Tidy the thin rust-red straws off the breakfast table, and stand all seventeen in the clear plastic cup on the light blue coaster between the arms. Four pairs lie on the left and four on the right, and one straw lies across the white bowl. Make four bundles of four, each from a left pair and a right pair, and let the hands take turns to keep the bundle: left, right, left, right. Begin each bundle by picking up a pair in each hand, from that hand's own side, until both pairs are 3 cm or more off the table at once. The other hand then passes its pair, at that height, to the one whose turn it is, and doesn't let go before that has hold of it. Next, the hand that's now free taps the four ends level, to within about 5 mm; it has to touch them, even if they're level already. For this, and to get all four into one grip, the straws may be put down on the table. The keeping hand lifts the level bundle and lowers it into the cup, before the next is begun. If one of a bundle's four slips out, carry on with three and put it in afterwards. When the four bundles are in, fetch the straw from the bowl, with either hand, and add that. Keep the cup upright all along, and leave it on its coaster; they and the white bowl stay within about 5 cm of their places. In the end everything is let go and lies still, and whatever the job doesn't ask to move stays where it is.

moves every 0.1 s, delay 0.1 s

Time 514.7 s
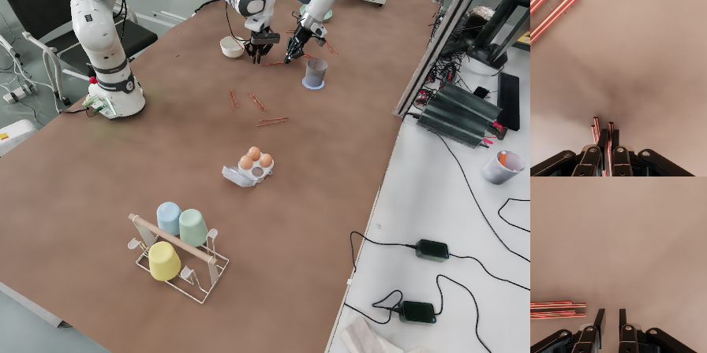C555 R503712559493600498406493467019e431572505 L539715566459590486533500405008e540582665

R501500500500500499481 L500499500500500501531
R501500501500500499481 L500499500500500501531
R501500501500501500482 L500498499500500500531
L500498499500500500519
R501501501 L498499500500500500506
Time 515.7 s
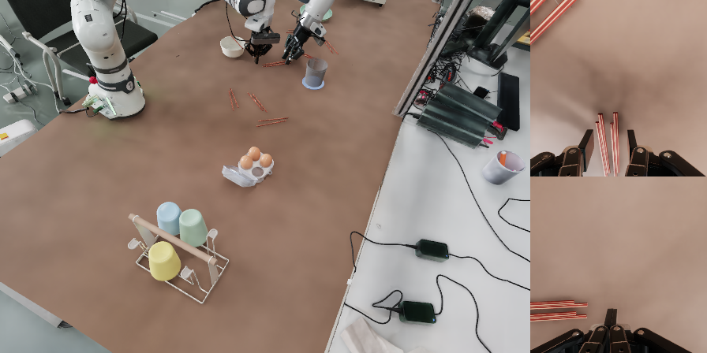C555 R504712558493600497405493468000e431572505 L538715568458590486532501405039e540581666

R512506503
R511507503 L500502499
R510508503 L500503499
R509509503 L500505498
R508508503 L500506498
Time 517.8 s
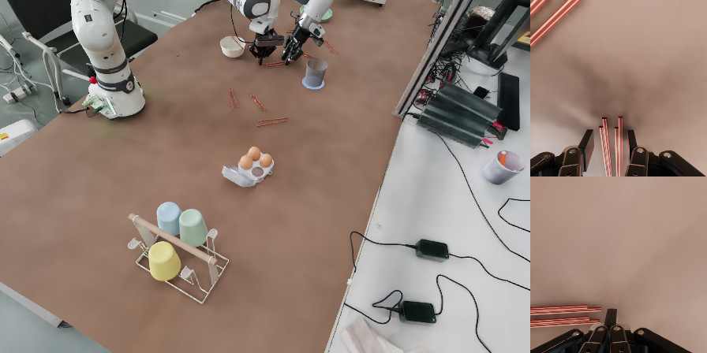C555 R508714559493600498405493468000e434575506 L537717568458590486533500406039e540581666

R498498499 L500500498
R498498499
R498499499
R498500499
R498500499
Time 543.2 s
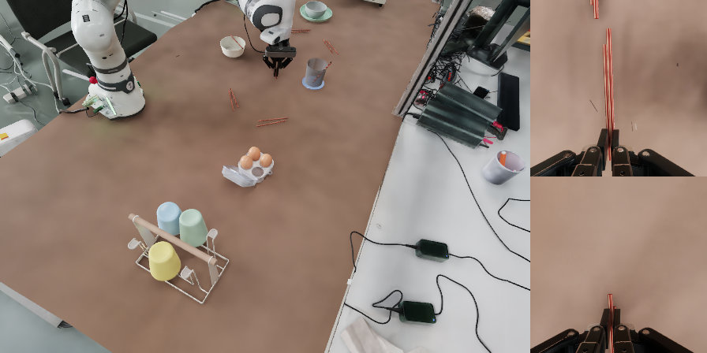C555 R526714539500600498400500493008e437577501 L518708598498600502400498491008e519559680

R504505504 L506490498498502498500
R504506504 L505492499
R504505504 L503496500
R504504504
R504502504 L498501501
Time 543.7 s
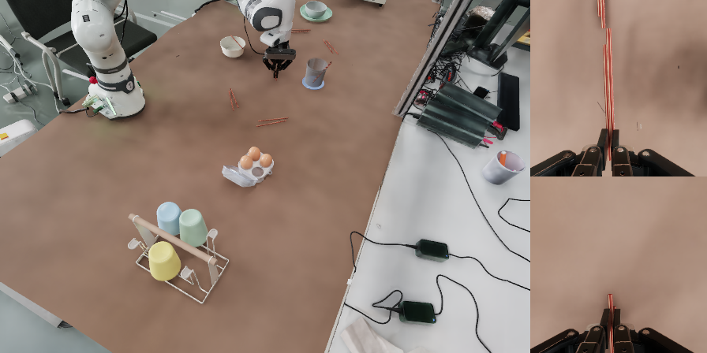C555 R526716539500600498400500493008e438578501 L520705598500600500400500493008e517558682

R504501504 L498502500
R504500505 L498502499
R504499505 L499501498
R503500504 L499501498
R502500503 L499501498
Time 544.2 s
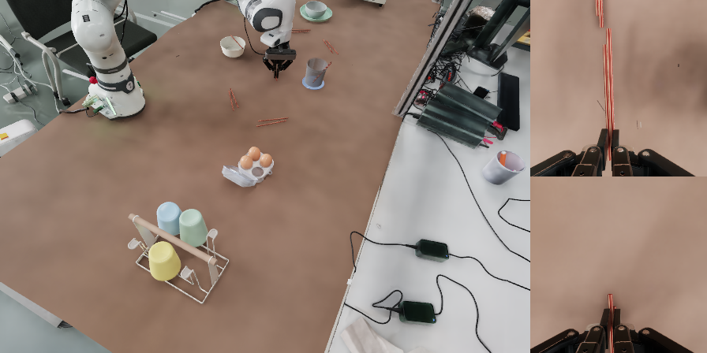C555 R527716540500600499400500493008e438578501 L520705598500600500400500493008e517557682

R501501502 L499501498
L499502498
L499502498
L499502498
L499502498
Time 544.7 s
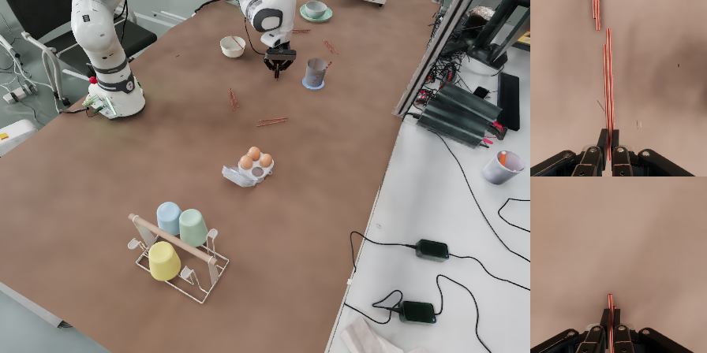C555 R527716540500600500400500495008e439579502 L520706598500600500400500493008e517557682

L499502498
L499501498
L499501498
L499501498
hold
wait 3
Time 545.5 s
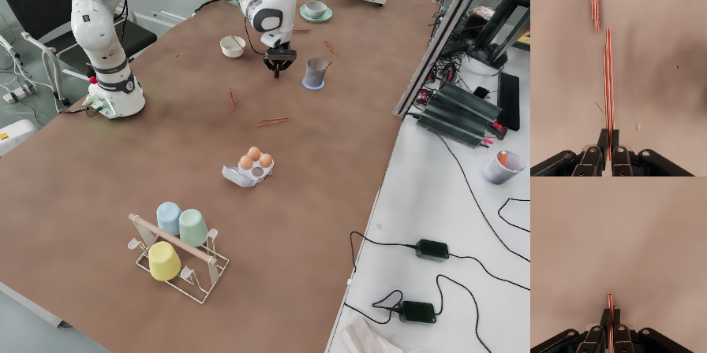C555 R527716540500600500400500494008e439579502 L519706598500600500400500493008e517558681

hold
R500499500500500500540 L500499500
R500499500500500500540 L500499499
R499496500501500500540 L500499496
R499494500501500501527 L501499494
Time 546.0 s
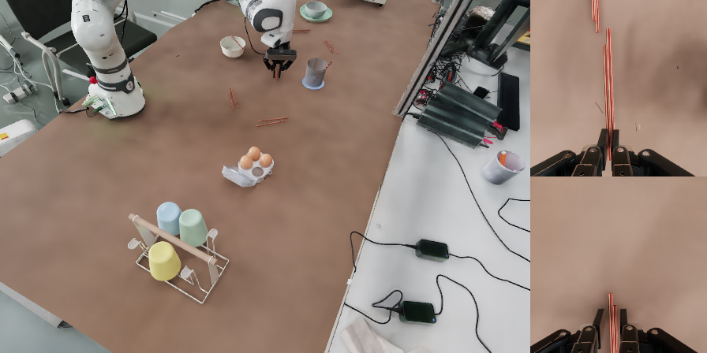C555 R527716540500600500400500494027e439579502 L519706597499600500400499493008e518558681

R498490499503500501515 L501500491
R497487499505500501500 L500501490
R495483497509500501500 L500502489
R493481497513500501500 L500502488
R489480496517500502500 L500502488
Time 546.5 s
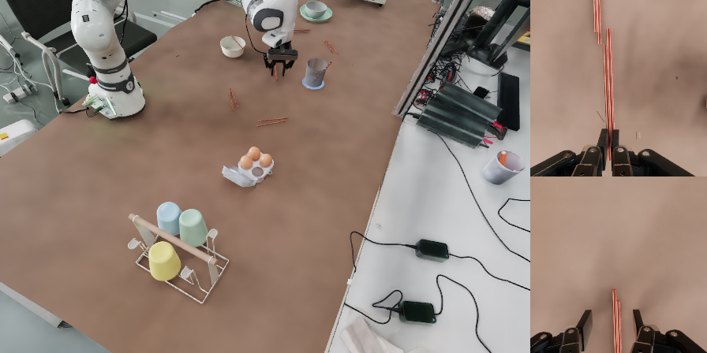C555 R528714541500600506400500494048e439578500 L520705594499600498400499493008e519559680

R485481495520500502500 L501502488
R483482494521500502500 L502502488502501498500
R483483495521500501500 L503502488502501498500
R484485496518500501500 L504502489503500497500
R485486498515500501500 L505503489503500497500
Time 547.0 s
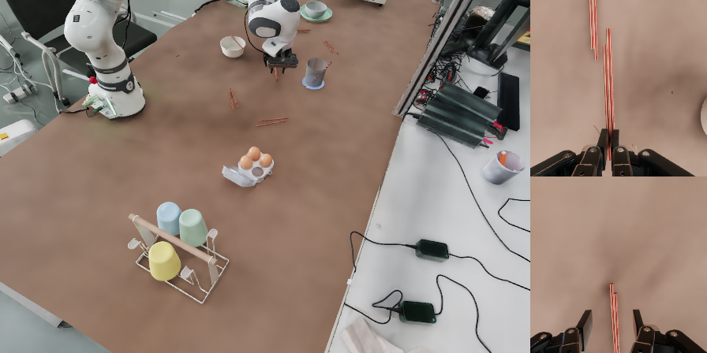C555 R527709540498595531400500494048e439575488 L519705589497600498400497493008e520561678

R486488500511500501500 L505503488503500497500
R487489501508499500500 L505503488502500497500
R488491502505499500500 L506503487502500497500
R489492502 L506503486502500496500
R491493502 L507503482502500496500
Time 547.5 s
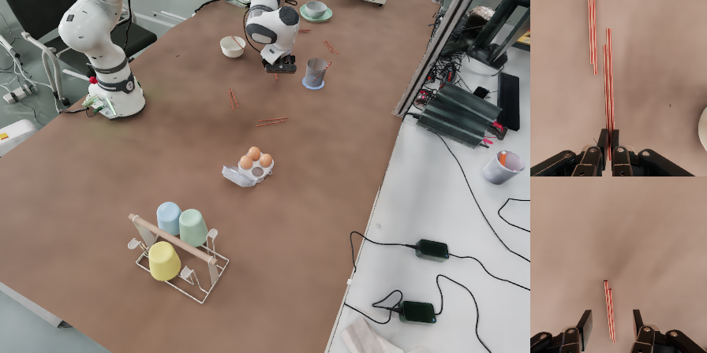C555 R525708539497590543400500493048e439574481 L519705584496600498400496493008e522563675

R491493501 L507503479502500496500
R492493501 L507503473502500496500
R493493499 L507503468503500496500
R495494498 L508504465503500496500
R497496498 L508505462503500496500
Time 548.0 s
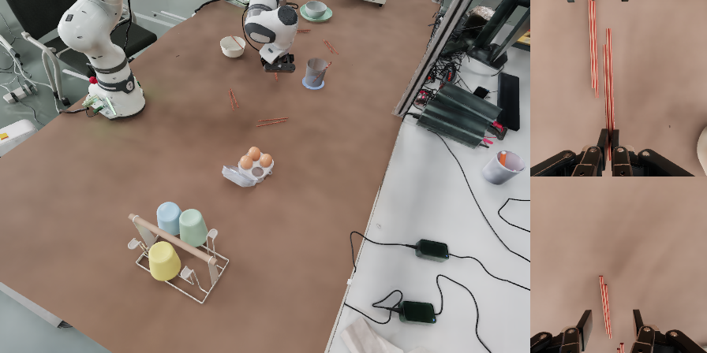C555 R524706540497590544400500493048e438573480 L520705575497600498400496494008e523567670

R499499499 L508505465502500496500
L508506469502499496500
R501502501 L508505477502499496500
R501502501 L508504484502499496500
R502501501 L508503491502499495500
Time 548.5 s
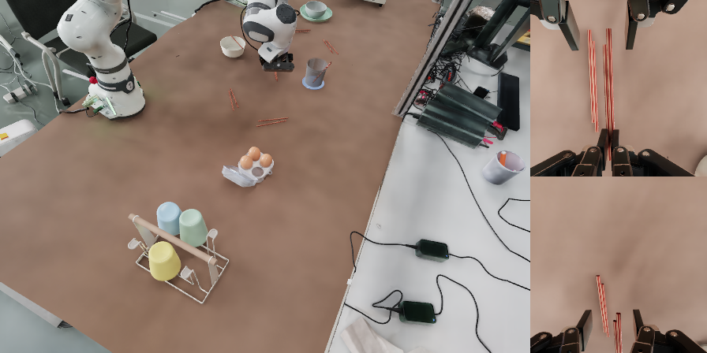C555 R523705539497590544400500493048e437572480 L520705563496600498400496494008e525573664

R502501502 L508503497502500495500
R502501502 L507502500502500495500
R502501502 L507502501502500495500
R502501501 L507501501502500495500
R502501501 L507501501502500495500
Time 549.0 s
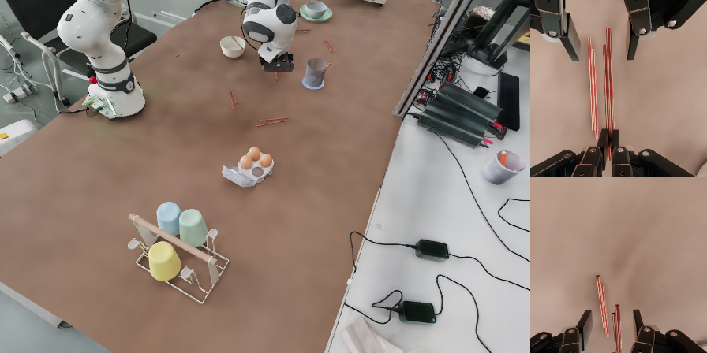C555 R523705539497590544400500493048e437572480 L521706561496600498400496493008e526575662

R502501501 L505501501502500496500
R502501501 L503501500502499497500
R502501501
R502501501
R502501501
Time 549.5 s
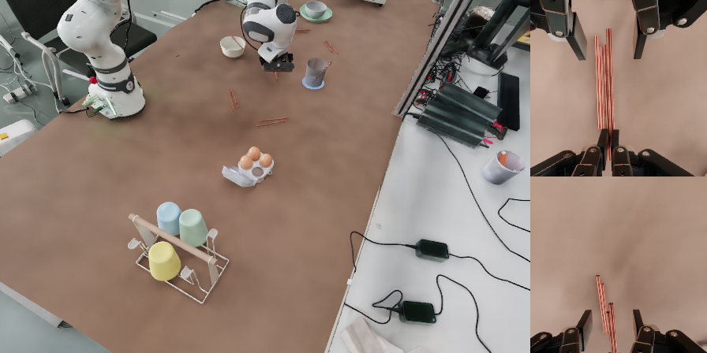C555 R523705539497590544400500493048e437572480 L522706562500600501400500493008e524575662

R502501501
R502501501
R501501501
hold
hold
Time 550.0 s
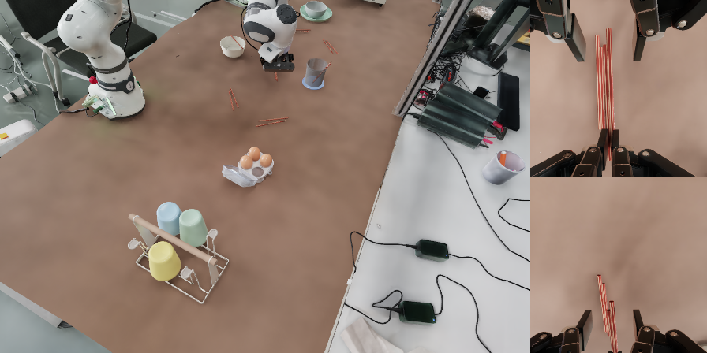C555 R523705540497590544400500493048e437572480 L522706562500600501400500493008e524575661

hold
hold
hold
R500500499500500500460
R500500499500500500460
R500500499500500500461
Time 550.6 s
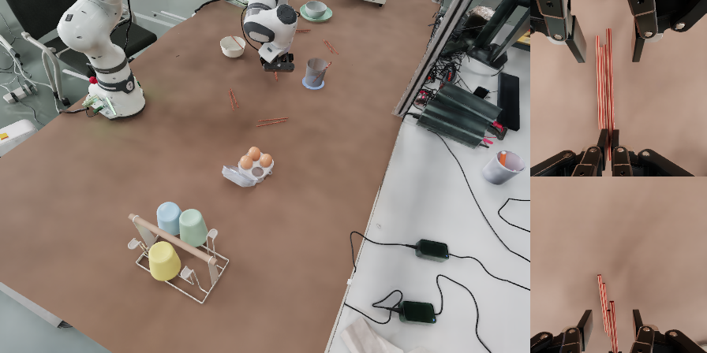C555 R523706540497590544400500493039e437573480 L522706562500600501400500493008e524575661

R500500499500500500476
R500500499500500500492
hold
hold
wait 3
L500499501499501501511
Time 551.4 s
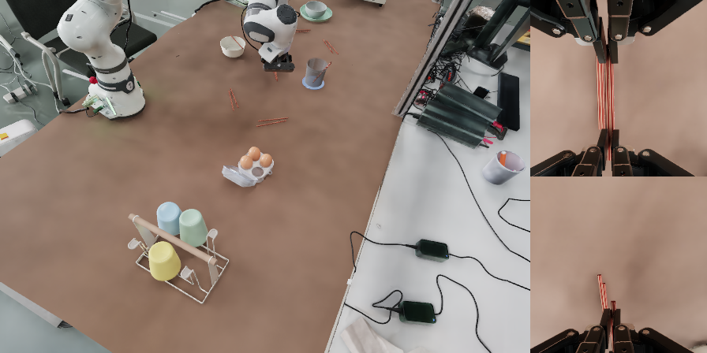C555 R523706540497590544400500493008e437573480 L522706562500600501400500493008e524575661

L500499501499501501511
L499499504499501501511
L499499507
R499502501 L498500517
R499505501 L497499526
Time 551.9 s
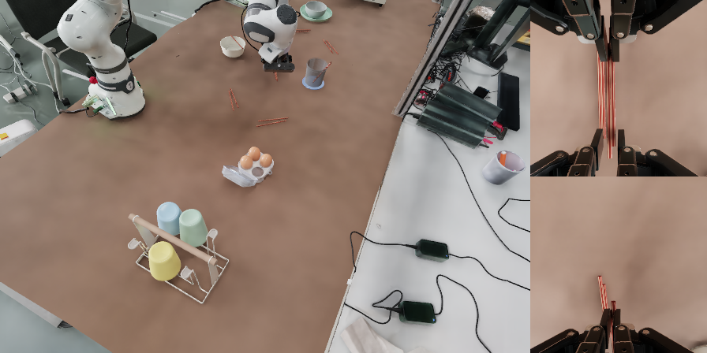C555 R523706539497590544400500493008e437573480 L522706562500600501400500492019e525575662

R499512501 L497498534499498500500
R499518501 L497495539499494499500
R500521501 L498495536499482498500
R501523501 L497496531500471498500
R502519502 L498499522500458498500
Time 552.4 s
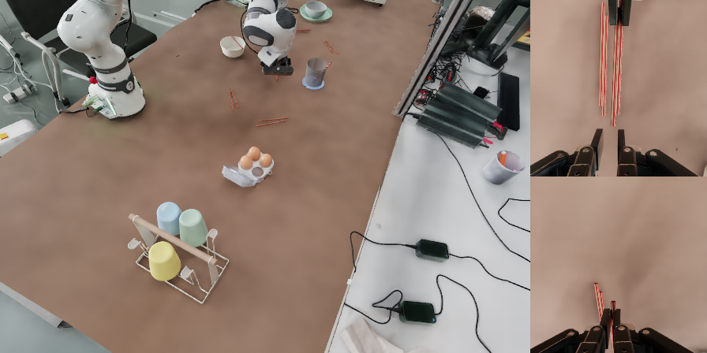C555 R522710539497590544400499493008e439575479 L522708571500600502401500483019e524571665

R503515502 L499502514500449498500
R503509502 L499504507500443498500
R503505502 L498505503500440497500
R503502502 L498505501500439497500
R503501502 L499505499500438497500
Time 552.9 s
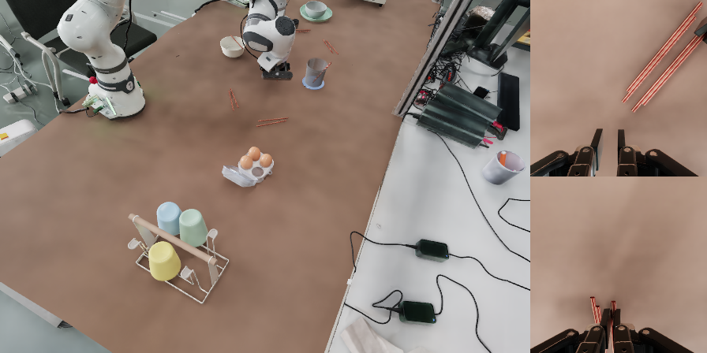C555 R522715539496590544400499493008e441577479 L522710576501600505433504426019e520570665

R502501502 L500504497500442498500
R502501502 L501504496500446498500
R502501502 L501503496500459498500
R501501501 L500503496500469499500
L499502496499481500500
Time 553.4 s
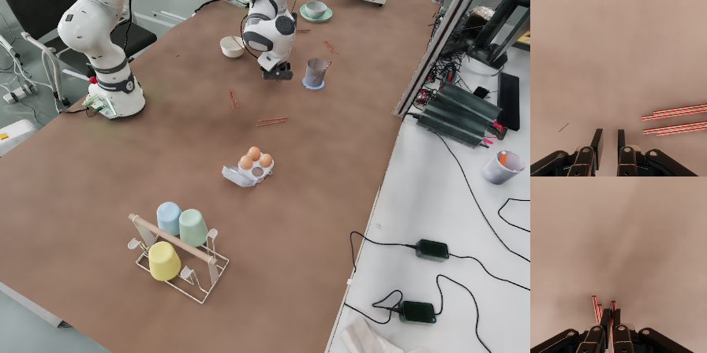C555 R523715540497590544400500493008e442578479 L522712577500600507494507400019e516570663

L498502496499489500500
L499501496499494500500
L499501496499496500500
L498501496
L498501495
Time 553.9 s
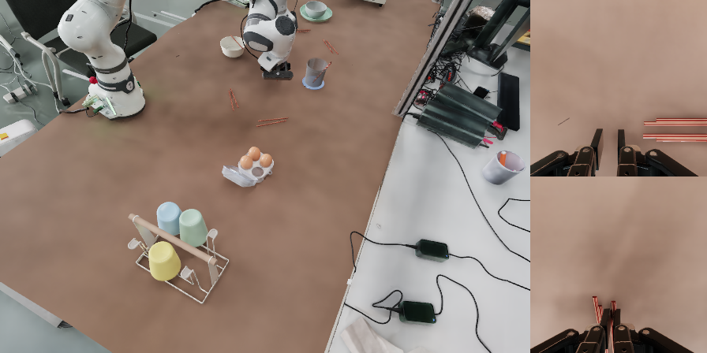C555 R523715540497590544400500493008e442578480 L522712577500600507505507400019e515570663

L498501495
L499501496
L500501497
hold
hold
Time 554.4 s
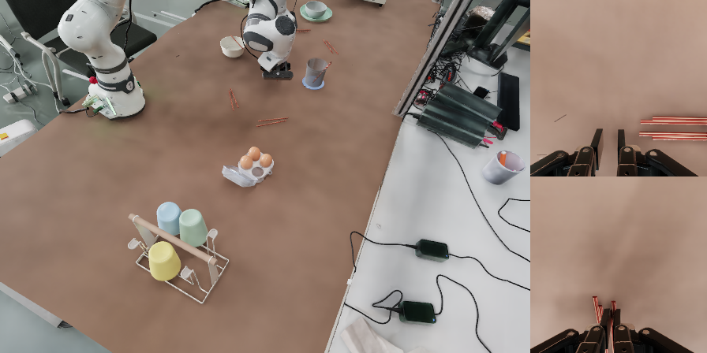C555 R523715540497590544400500493008e442578480 L522712576500600507507507400019e514570662

hold
hold
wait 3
R500499500500500500531 L500500501500500500481
R500499500500500500531 L500500501500500500481
R500499500500500500530 L500500501500500500481
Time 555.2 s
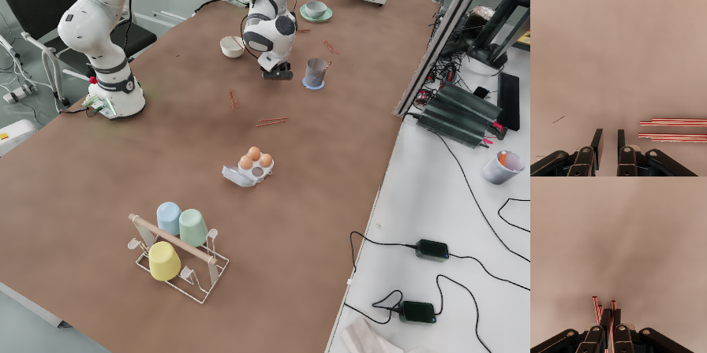C555 R523715540497590544400500493014e442578480 L522713576500600507507507400011e514570662

R500498500500500500518
R502498502500500500506 L500500500
R504498503 L501501499
R505499504 L502502496
R505500505 L503503493
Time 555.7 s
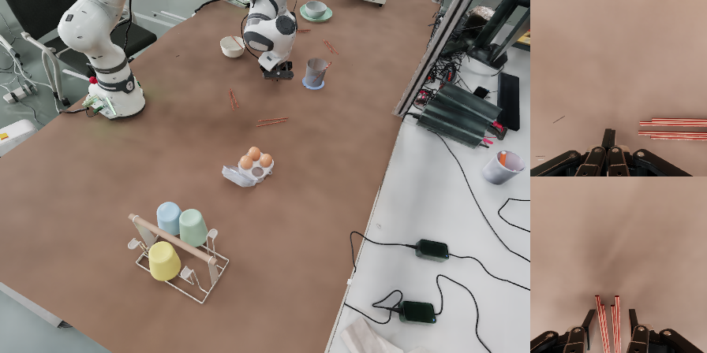C555 R524714540498590544400501493039e442578480 L522713576500600507507507400000e514570662

R503501505 L503503493
R501502504 L503504492
R500503503 L504504492
R499503502 L504503493
R499504501 L504502494
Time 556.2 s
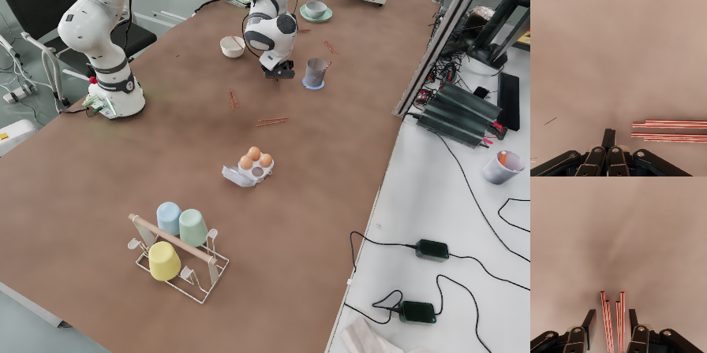C555 R525714540498590544400501493039e442578480 L522714573499600506508506400000e514572660

R500505501 L504502496
R500506501 L503501498
R500506501 L503500499
R500506500 L503500500
R500505500 L503500501
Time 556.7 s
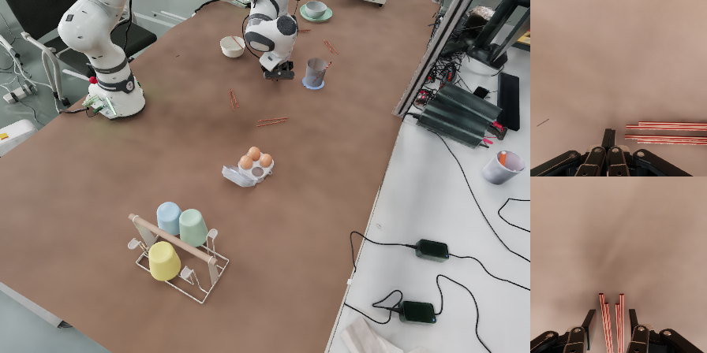C555 R525715541498589545400501493039e443579480 L523715572499600505508505400000e515573659

R500504500 L503500501
R501503500 L502500502
R501502500 L501499502
hold
hold
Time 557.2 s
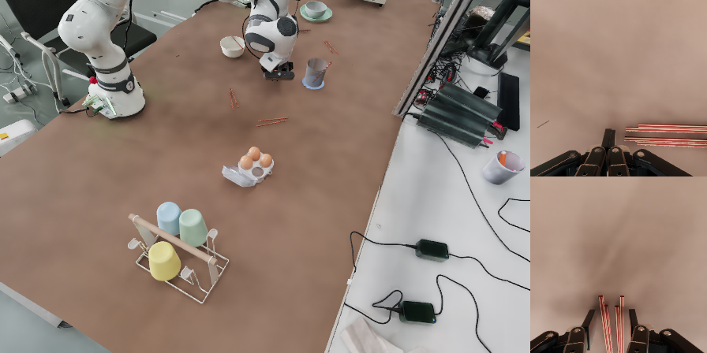C555 R525716541497590544400500493039e443579480 L523715572499600506508506401000e515573659

hold
hold
hold
hold
R499500499500501501477 L500501500
R499500500500501501477 L500502501
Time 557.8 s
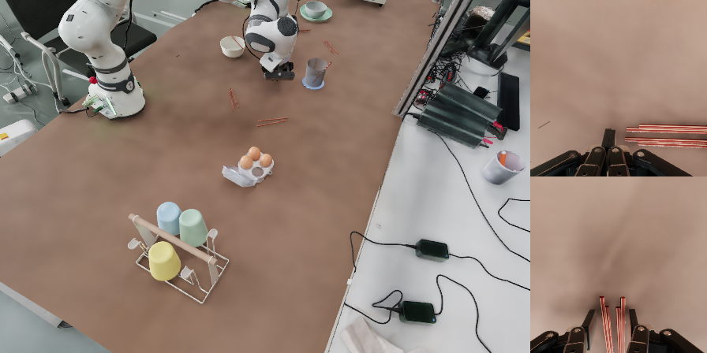C555 R525716541497590544400500493039e443580480 L523714572500600507508507401000e515573659

R499500500500500501478 L500503501499501500500
R498500500500500501493 L500504501
R498500500 L500504501
R498500500 L500504501
L500503500
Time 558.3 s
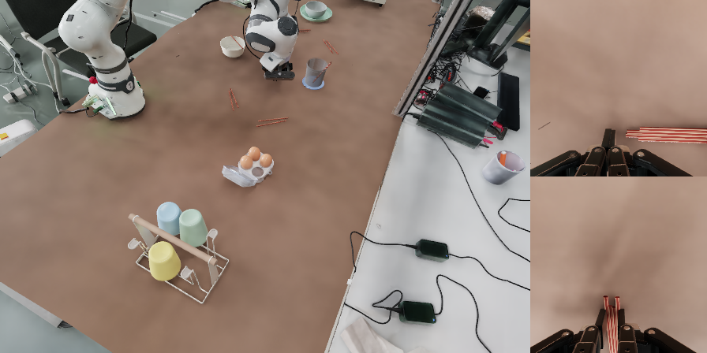C555 R525716541497590544400500494016e443580480 L523715572500600507507507400000e515573659

L500502500
hold
hold
hold
hold
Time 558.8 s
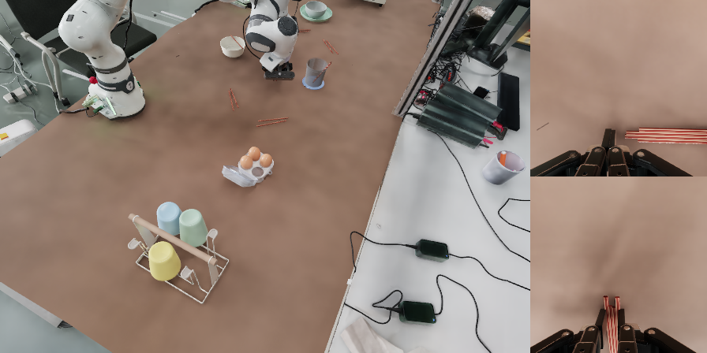C555 R525716541497590544400500494016e443580480 L523715572500600506507506400000e515574659

hold
hold
hold
hold
R499500500500500500507 L501499499
R499500500500500500507 L501500498
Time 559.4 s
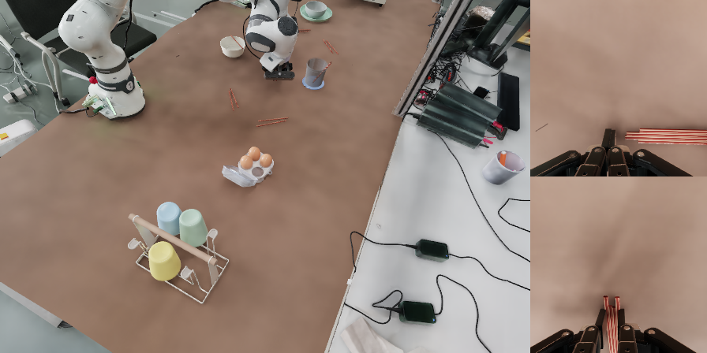C555 R525716541497590544400500494016e443580480 L523716572500600506507506400000e515574659

R499501500500500500506 L501500497499501500500
L501501496
L500501496
R502501500 L500501498
L500502498
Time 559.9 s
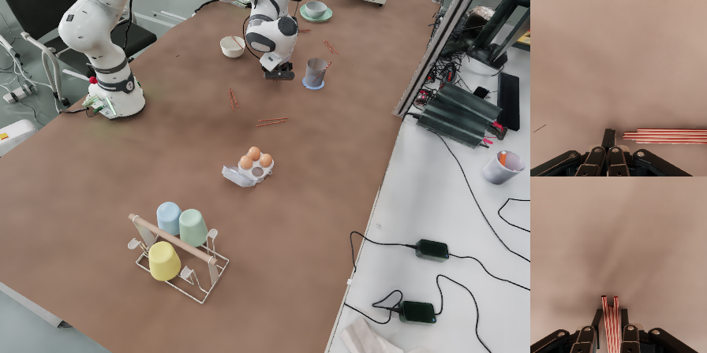C555 R525716541496590544400499493022e443580480 L524716572500600505506505400000e515574659

L500504498
L500505498
L500506498
L500506498
L500505498
L500503498
L500502498
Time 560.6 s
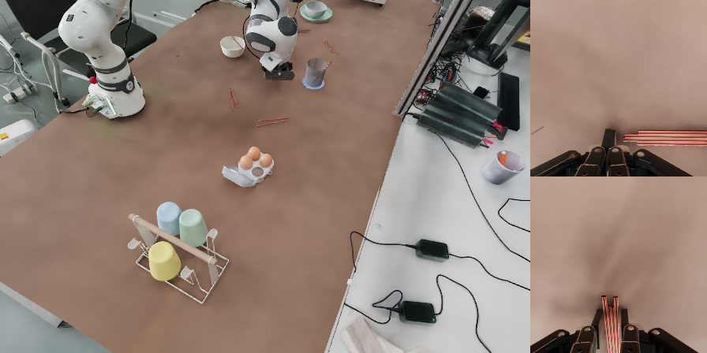C555 R525716541496590544400499493022e443580480 L523717572500600505506505400000e515574658

L501502498
L501501498
L500501498
L500501498
L500501498
L500501498
L500501498
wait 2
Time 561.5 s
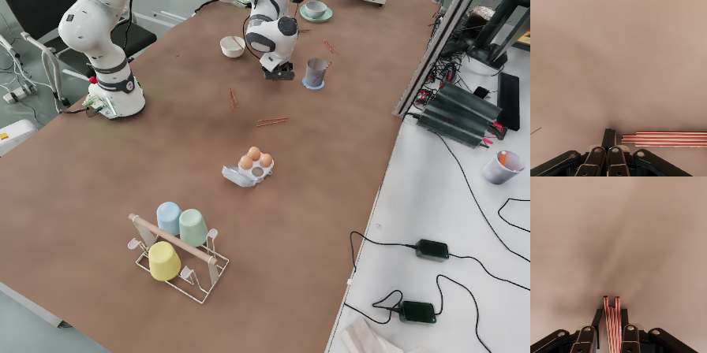C555 R525716541497590544400500494022e443580480 L524717571500600504506504400000e516575658

hold
hold
hold
L500501501501500500540
L500501501501500500540
L500501501501500500540
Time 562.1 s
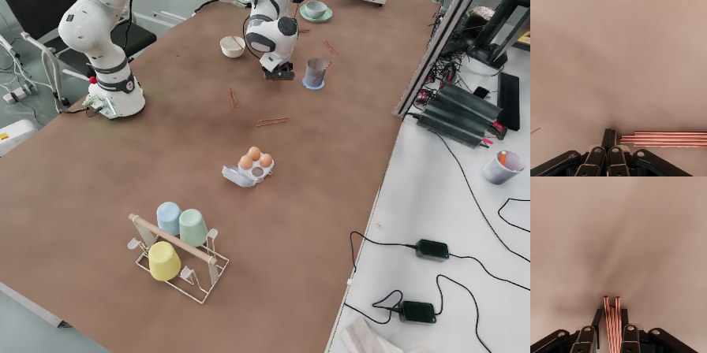C555 R525716541497590544400500494022e443580480 L524717571500600504506504400006e516575658

L500500500500500500537
L500500500500500500525
L497499496500500500512
L497498496
L497498496
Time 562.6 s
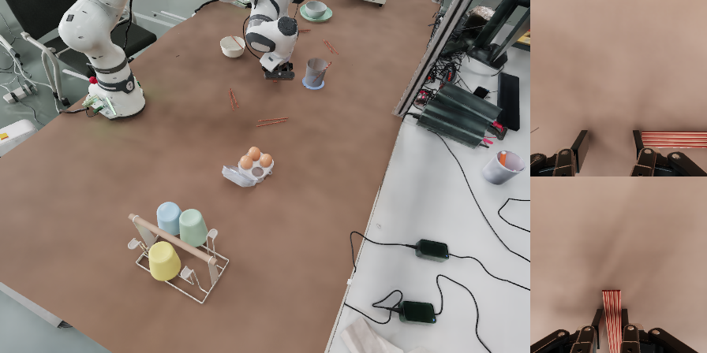C555 R525716541497590544400500494022e443580480 L523718570500600504506504400050e516575658

L498498498
L499498500
L500498501
L500498501
L500498501
R500501500500500500492 L500497501500499500486
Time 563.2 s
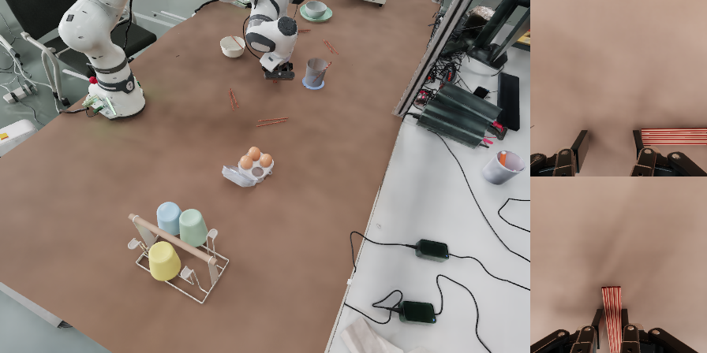C555 R525716541497590544400500494022e443580480 L523718569500600504505504400050e515575657

R500501500500500500492 L500496502500499500486
R500500500500500500492 L500490504500499500486
R497500500 L500485508
R497497500 L504479517
R497493500 L509472525
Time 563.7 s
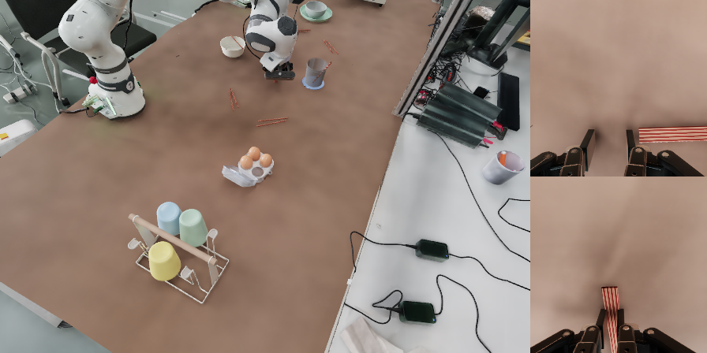C555 R526716541498590544400501494015e443580481 L523717569500600504505504400036e515575658

R498484500499499501500 L518470540500498500500
R499474499 L525470554
R503458498496497499500 L534475568500497501500
R508442496493495496500 L538481575498497501500
R516426493488492493500 L540485578497497502500
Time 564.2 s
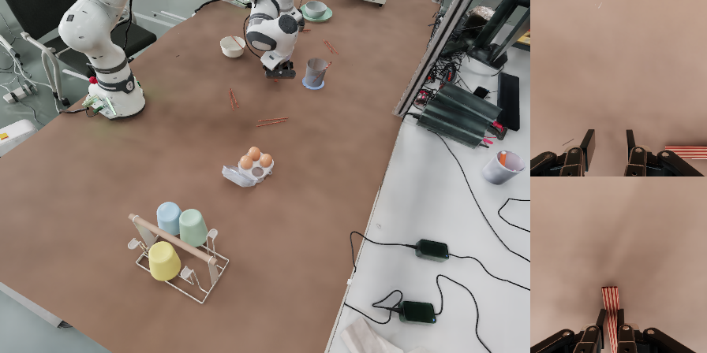C555 R526714541497590542400500493015e442579481 L532711580502600505508505400036e516568666

R520416491485490492500 L539488578496497502500
R524412489481488490500 L538489578496497502500
R527412488479487489500 L537488576496497501500
R531416487477486487500 L537488575496497501500
R534420486475485486500 L537487573496497501500
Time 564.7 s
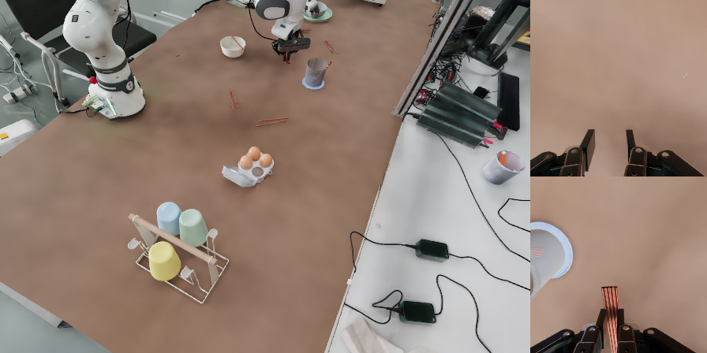C555 R536690539504597522403509477015e434570488 L550709606500600505512505401036e518559679

R537426485474485486500 L537488572496497501500
R540431485473484486500 L536488571495497500500
R542441484472483485500 L531489564495498500500
R544449484471483485500 L526489557496498500500
R546463484471483484500 L517490543496499499500
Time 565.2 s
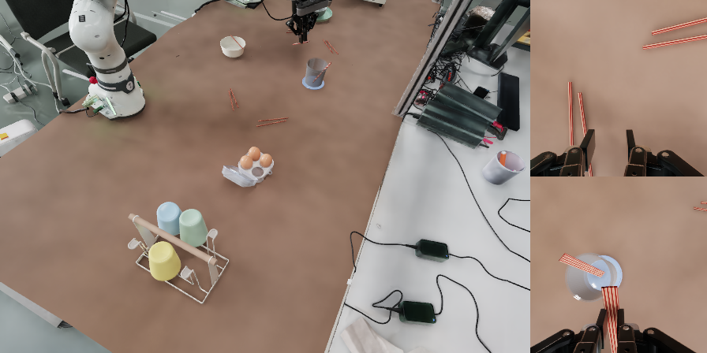C555 R551668534523597490414515451015e430568495 L566708631499600503516503401036e519555690

R548474485470483484500 L511490531496499499500
R549486485471483484500 L503492518496499499500
R550493486471483484500 L498492511497500500500
R546497488475485486500 L496493506497500500500
R541498489478487487500 L496493505497500500500
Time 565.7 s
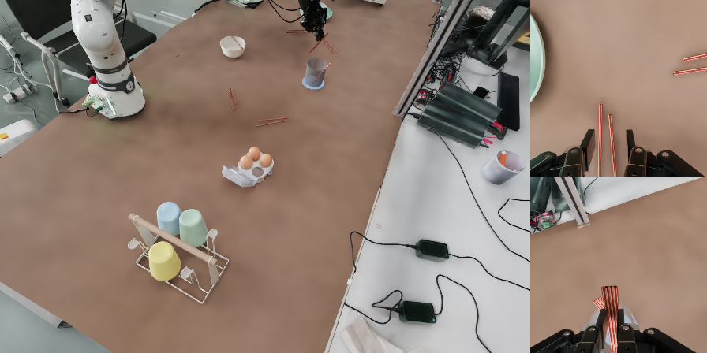C555 R567664529547580463431507428015e433573503 L571707639500600502517502402036e519554694

R532495491484490490500 L496493505497500500500
R525491492489493492500 L496493505
R517486493494497495500 L497493505
R511482494497499496500 L497495505
R508481494499500497500 L498496503
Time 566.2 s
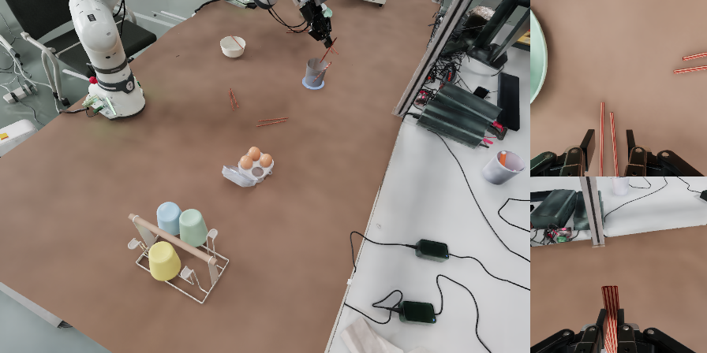C555 R576668528559568456441499419015e437579507 L570706640499600501517501402036e518553695

R506481495 L498499500
R505483495 L499501498
R504483494 L500502497
R503485495 L501502498
R500489496 L502502498
